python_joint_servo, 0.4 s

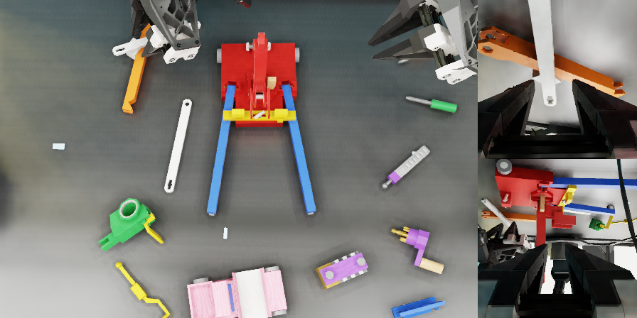R joints -52 -12 44 58 56 75, 182 -173 148, -17 72 -67, -97 -24 0, 16. L joints 35 34 -4 8 87 4, 242 154 40, -17 45 -88, -88 -46 -6, 34. Camera -149 -10 780, 27 2 -96, 3 -100 -1
right.servo_j([-0.904, -0.206, 0.763, 1.007, 0.976, 1.317])
right.gripper.move(0.016)
left.servo_j([0.606, 0.586, -0.062, 0.133, 1.521, 0.074])
left.gripper.move(0.034)

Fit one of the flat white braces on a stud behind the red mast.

left.servo_j([0.621, 0.571, -0.022, 0.134, 1.488, 0.069])
left.gripper.move(0.035)
